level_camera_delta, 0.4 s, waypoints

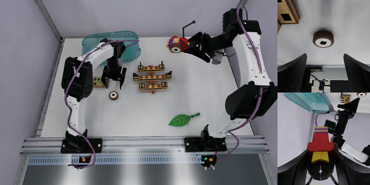R 210 558 531, -62 72 32, -27 19 -94, 44. L -146 802 472, -4 99 -15, 99 2 -10, 72. Camera 872, -1 88 48, 100 1 0

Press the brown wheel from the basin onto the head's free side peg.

R499501500500499500486 L495509483490501499501
